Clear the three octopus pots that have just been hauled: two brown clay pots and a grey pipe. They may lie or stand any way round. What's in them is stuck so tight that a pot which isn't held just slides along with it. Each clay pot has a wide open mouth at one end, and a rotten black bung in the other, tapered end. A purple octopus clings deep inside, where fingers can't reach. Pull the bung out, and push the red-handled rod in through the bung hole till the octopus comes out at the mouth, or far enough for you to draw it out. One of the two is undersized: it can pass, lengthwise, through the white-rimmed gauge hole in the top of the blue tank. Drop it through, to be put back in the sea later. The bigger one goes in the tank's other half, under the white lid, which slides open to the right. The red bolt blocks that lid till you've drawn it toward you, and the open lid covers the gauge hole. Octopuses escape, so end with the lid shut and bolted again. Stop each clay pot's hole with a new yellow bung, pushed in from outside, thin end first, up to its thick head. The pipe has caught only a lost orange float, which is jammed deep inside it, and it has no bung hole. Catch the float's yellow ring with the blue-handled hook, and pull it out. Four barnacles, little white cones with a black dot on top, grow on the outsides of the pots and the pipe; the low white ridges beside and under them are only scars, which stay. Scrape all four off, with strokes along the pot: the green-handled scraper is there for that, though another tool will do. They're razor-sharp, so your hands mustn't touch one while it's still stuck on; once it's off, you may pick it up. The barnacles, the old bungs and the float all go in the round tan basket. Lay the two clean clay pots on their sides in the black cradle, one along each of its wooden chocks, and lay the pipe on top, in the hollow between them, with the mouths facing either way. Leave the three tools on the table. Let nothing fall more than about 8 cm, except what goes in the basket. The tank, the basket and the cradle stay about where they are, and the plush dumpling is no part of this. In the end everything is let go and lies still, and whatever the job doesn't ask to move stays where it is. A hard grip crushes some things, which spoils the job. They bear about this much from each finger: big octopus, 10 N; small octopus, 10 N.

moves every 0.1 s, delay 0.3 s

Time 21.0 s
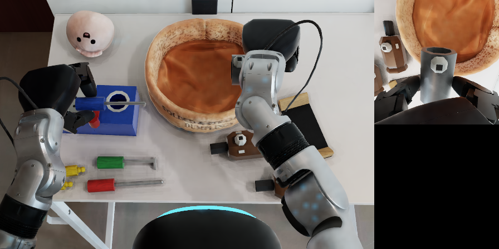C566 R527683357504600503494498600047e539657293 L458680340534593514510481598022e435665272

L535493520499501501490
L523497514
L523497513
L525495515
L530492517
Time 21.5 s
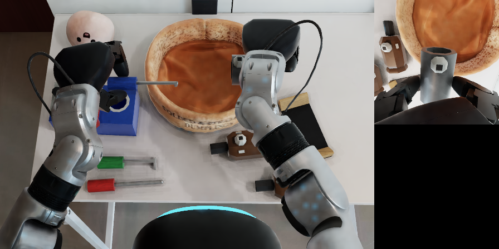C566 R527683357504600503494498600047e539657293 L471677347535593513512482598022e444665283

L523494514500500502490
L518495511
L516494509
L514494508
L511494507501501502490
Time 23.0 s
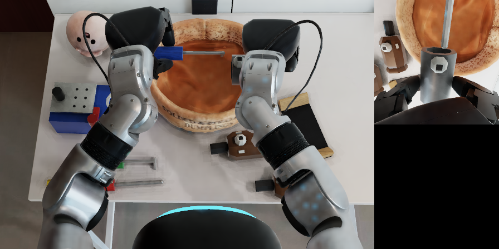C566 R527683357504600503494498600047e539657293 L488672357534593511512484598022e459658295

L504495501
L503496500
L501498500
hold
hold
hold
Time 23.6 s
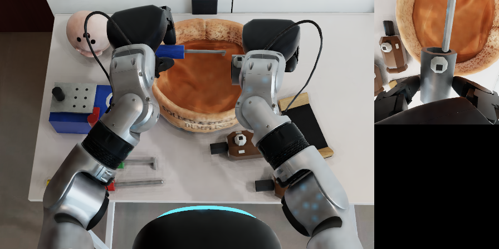C566 R527683357504600503494498600047e539657293 L489671358533594512513483598022e459658295

hold
L510502500
L520505499500501501490
L525505500
L523504501
L513503501
L504502501
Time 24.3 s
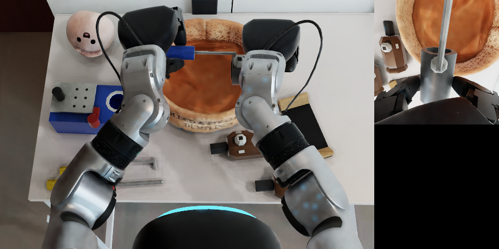C566 R527683357504600503494498600047e539657293 L494671357534593512515483597022e462658296

L499505501
L500508501
L500510500
L499513500
L499509500
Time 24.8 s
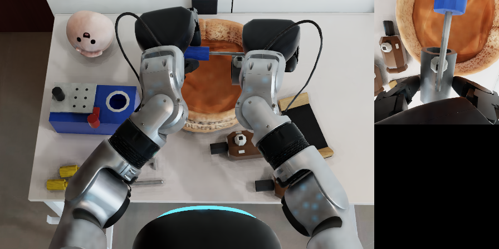C566 R527683357504600503494498600047e539657293 L499672357533594512514482597022e467657296

L500506500
L493504499
L486505499
L482505499
L481505499
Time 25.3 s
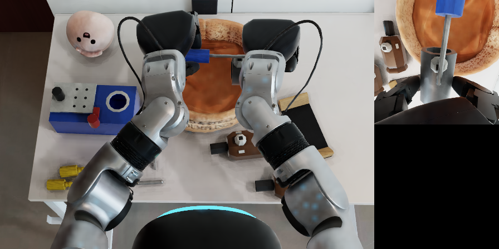C566 R527683357504600503494498600047e539657293 L499675358532594513514482597022e467658296

L482501499
L481497499
L487504499
L493512498
L499513499
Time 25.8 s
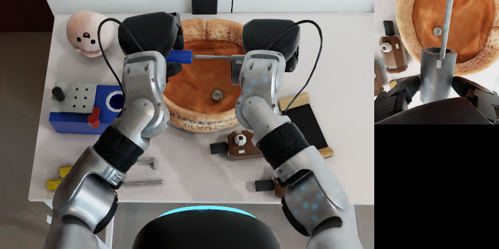C566 R527683357504600503494498600047e539657293 L491675358531594513514482597022e462660294

L500512499
L500512499
L500512499
L500512499
L501512499
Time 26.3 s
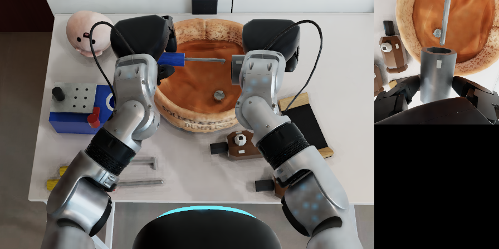C566 R527683357504600503494498600047e539657293 L489678358531594513514482597022e460661293

L500512499
L500509499
L500507499
L500505499
L500504499
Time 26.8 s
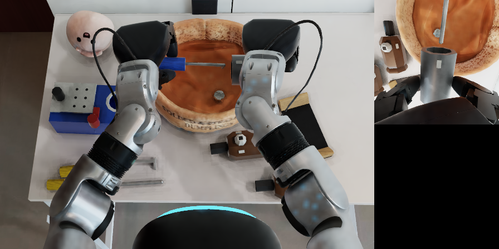C566 R527683357504600503494498600047e539657293 L489681358531594513514482597022e460662293

L500504499
L500504498
L500503499
hold
hold
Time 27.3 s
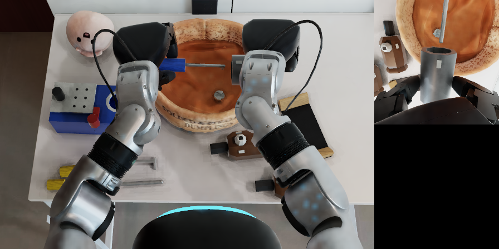C566 R527683357504600503494498600047e539657293 L489682358532594513514482597022e461662293

hold
L506500500
L511500499
L514500500
L514498501
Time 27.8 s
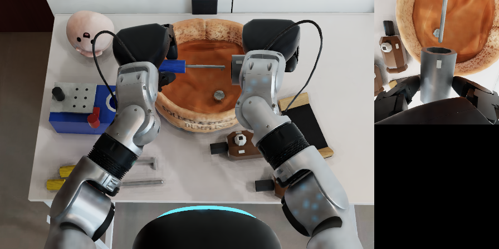C566 R527683357504600503494498600047e539657293 L489683358532594512514483598022e461662292

L513498501
L513498501
L513498501
L514498502
L508498502
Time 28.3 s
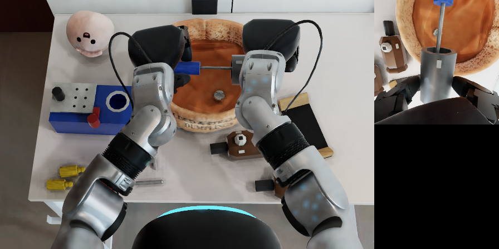C566 R527683357504600503494498600047e539657293 L496683357534593511514484598022e465662293

L502498501
L499501501
L499503501
L499506501
L499508501
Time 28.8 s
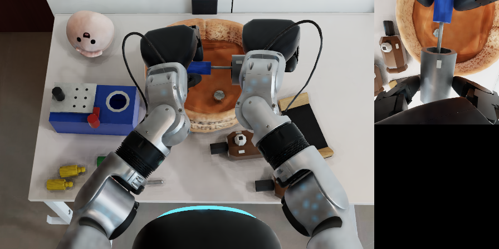C566 R527683357504600503494498600047e539657293 L500683357534593511513484598022e469662294

L500505501
L500503500
L494501500
L488500500
L484499500
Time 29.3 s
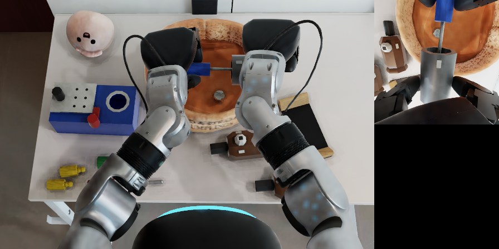C566 R527683357504600503494498600047e539657293 L500685357533594512513483598022e469662293

L483499500
L482500500
L482500500
L482500500
L482499500
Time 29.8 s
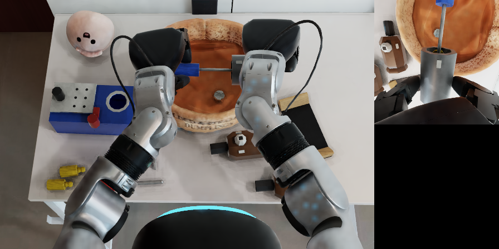C566 R527683357504600503494498600047e539657293 L494685358532594512514483598022e465663292

L481499500
L481499500
L481500500
L482500500
L487500500
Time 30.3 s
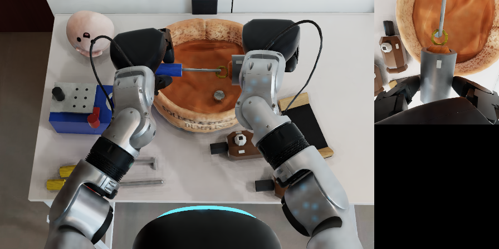C566 R527683357504600503494498600047e539657293 L487685358532594512514482597022e459664291

L493499499
L498499499
L497494500
L496490500
L496486500
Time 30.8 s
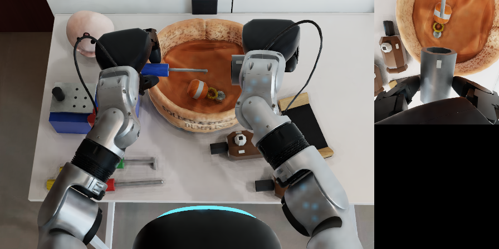C566 R527683357504600503494498600047e539657293 L482686358532594512514482597022e456664290

L496483501
L497487501
L497492501
L498496501
L497496501
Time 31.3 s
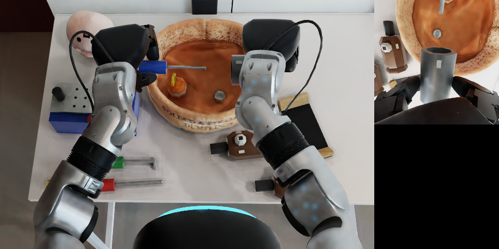C566 R527683357504600503494498600047e539657293 L481682357533594511514483598022e455663291

L497496501
L498497501
L499498501
hold
hold
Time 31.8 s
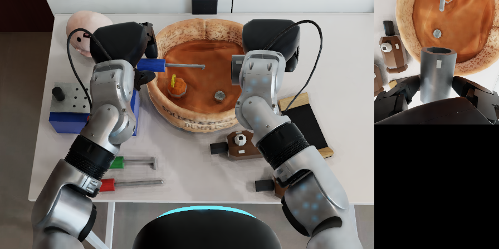C566 R527683357504600503494498600047e539657293 L481681357533594512514483598022e454662291

hold
hold
R513500493
R526501485
R526499485
R520497483501497500490
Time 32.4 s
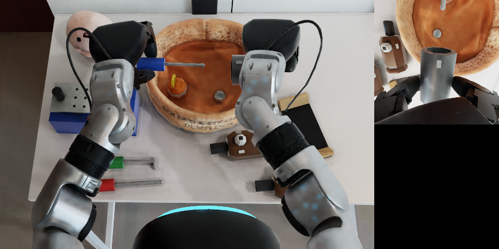C566 R528683357504600502494498600047e541658293 L480680358532594512514483598022e454662291

R523499481501497500490
R531500478
R520497485501498502490
R520497484501498503490
R524501480500498503490
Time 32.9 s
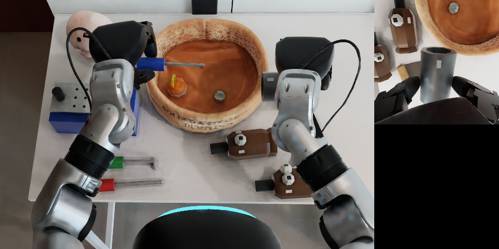C566 R541685349507600501494499600047e553662286 L480680358532594512514483598022e454662291

R532502476
R520499484502498502490
R520499484502498502490
R524502480
R531503475
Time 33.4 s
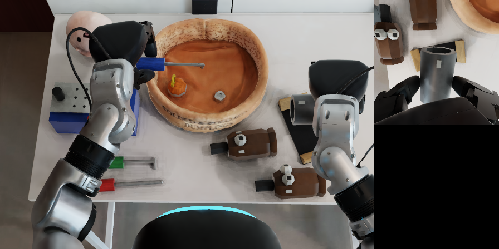C566 R553686340506600501492500600047e565664276 L480680358532594512514483598022e454662291

R521500483502499502490
R519501482502499502490
R522505478502499502490
R528508472501499502490
R520502482503499502490
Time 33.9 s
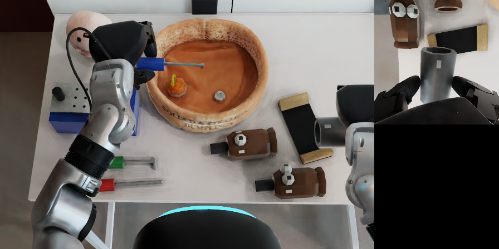C566 R562688330506600501489500599047e572664264 L480680358532594512514483598022e454662291

R510507483503499502490
R504516479503498502490
R504519477
R499517487
R494516496
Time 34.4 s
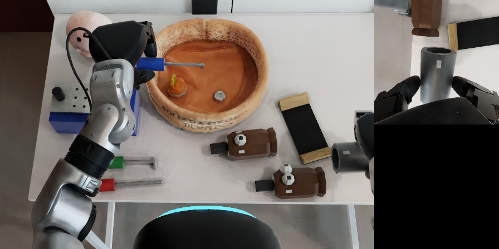C566 R569694320504600502486499599047e576663253 L480680358532594512514483598022e454662291

R495522497
R499525496
R503517497
R504509497
R504504497499500499524
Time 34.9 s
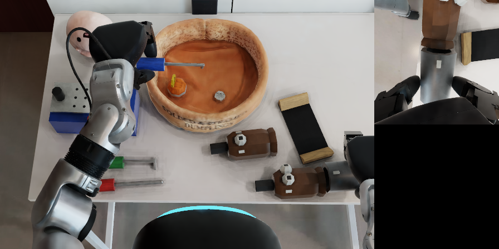C566 R566702316502600504484496599047e573666248 L480680358532594512514483598022e454662291

R503502497499500500524
R503502497499501500521
R504502497498501500514
R504501497499501500510
R503501498499501500508
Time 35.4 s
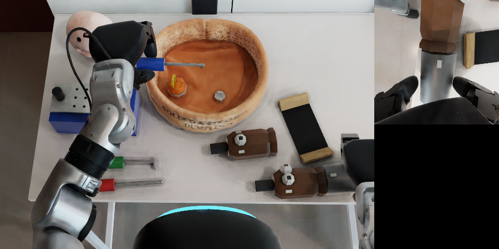C566 R566705316503600504483496599055e573667248 L480680358532594512514483598022e454662291

R501501499500501500506
R500500500500500500506
R500500500500500500505
R500500500500500500505
R499500500500500500505
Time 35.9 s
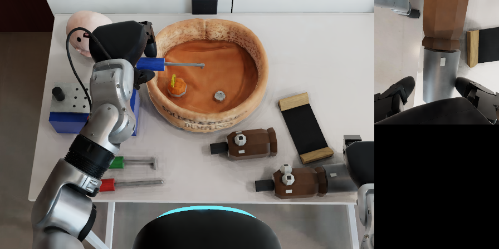C566 R567705315503600503485498599062e573666247 L480680358532594512514483598022e454662291

R499500500500500500505
R500500500500500500505
R499488500500500500505
R499476500500500500505
R492461503503500501506
R485455505506501502505
R472453509508501502506
R465453514508501501506
R461466514507501501507
R461480511504501501506
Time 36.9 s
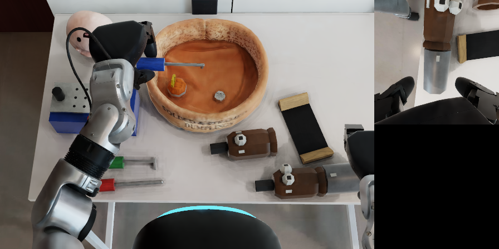C566 R564693316502600506485495599063e574665249 L480680358532594512514483598022e454662291

R465488509503502500506
R464497510503501500506
R464506511504501500505
R465511511503501500505
R468518511503501499505
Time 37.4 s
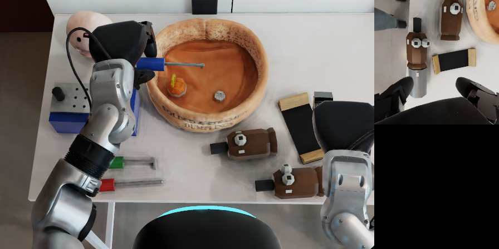C566 R548679323500599516487484598065e569669262 L480680358532594512514483598022e454662291

R473522510503500498505
R477524508503499498505
R481518507503499499505
R485516505503499499505
R488515503502499499505
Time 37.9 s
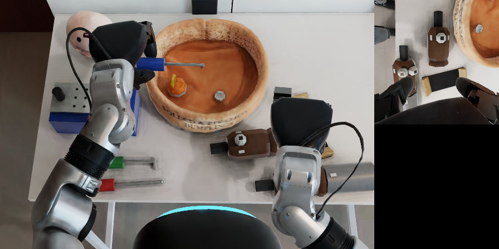C566 R534686328498598520489480597065e557675268 L480680358532594512514483598022e454662291

R490513502
R490511501
R491509501
R491509500501498500500
R490509500
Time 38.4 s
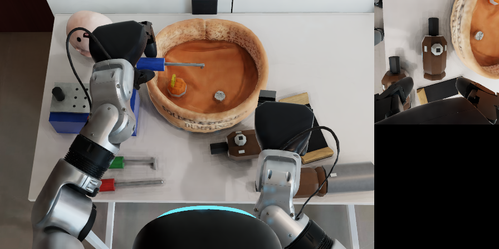C566 R530692330499597523490477597065e552677267 L480680358532594512514483598022e454662291

R490509500
R491506500
R493504499
R494501499
R494501499
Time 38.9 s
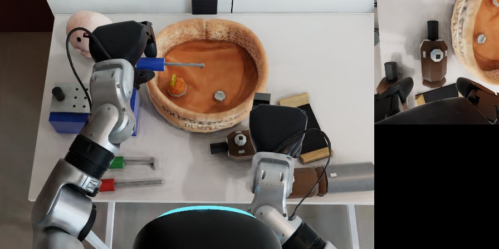C566 R528696331499597524490477597065e550678267 L480680358532594512514483598022e454662291

R493500499
R494500499
R495500499
R497499500
R498499500
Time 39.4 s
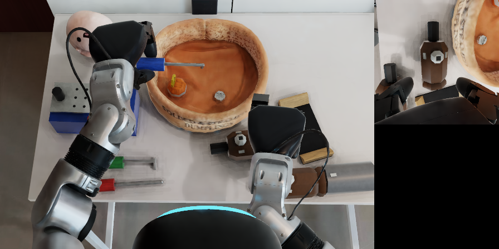C566 R528697331499597523489477597065e549678267 L480680358532594512514483598022e454662291

hold
hold
hold
R500510502
R499522504
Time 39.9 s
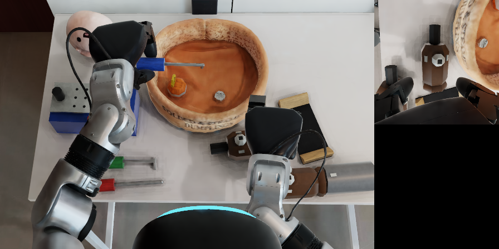C566 R527697331499597523488477597065e549678267 L480680358532594512514483598022e454662291

R499530504499500501500
R501530503
R502519501
R502511499
R502504499499500501460
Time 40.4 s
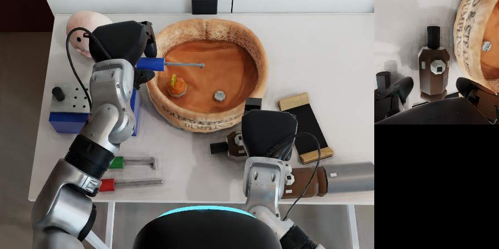C566 R526703332499597525487475596065e547679266 L480680358532594512514483598022e454662291

R502503499499500501460
R501503499499500501460
R501503498499500501460
R501503498499500501460
R501503498498500501460
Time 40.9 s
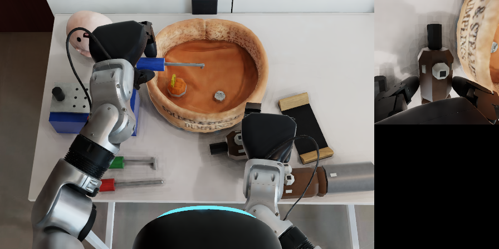C566 R526706333498597525487475596049e546679265 L480680358532594512514483598022e454662291

R501503498 L508491500
R501503498 L516482499
R501502498 L522476498500499500490
R501502499 L524475497
R501489497 L515485498
